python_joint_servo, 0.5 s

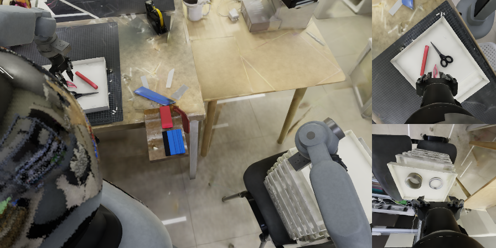R joints -19 40 -27 97 -63 18 -79, 586 -366 100, 48 -31 -82, 54 84 0, 101. L joints 137 27 -46 -59 -31 -15 51, 420 638 19, 0 0 -100, -100 -6 0, 31. Camera 9 -168 950, 45 26 -86, 51 -86 0
right.servo_j([-0.324, 0.702, -0.470, 1.684, -1.100, 0.307, -1.385])
right.gripper.move(0.101)
left.servo_j([2.384, 0.474, -0.799, -1.038, -0.542, -0.263, 0.886])
left.gripper.move(0.031)

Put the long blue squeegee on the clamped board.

right.gripper.move(0.102)
left.servo_j([2.346, 0.469, -0.792, -1.056, -0.533, -0.255, 0.900])
left.gripper.move(0.032)
